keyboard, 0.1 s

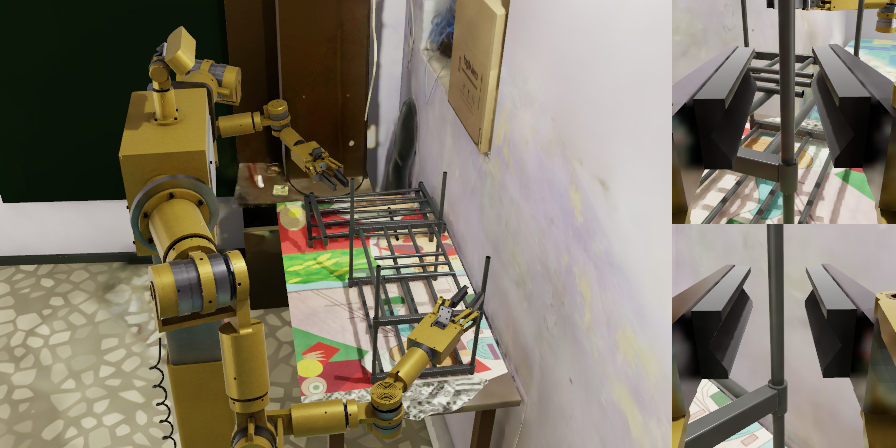R 312 1104 1323, 57 0 82, 82 0 -57, 26. L 8 1105 1818, 49 2 -87, -87 0 -49, 27. Camera 1426, 0 56 83, 100 0 0

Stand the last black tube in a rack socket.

esc
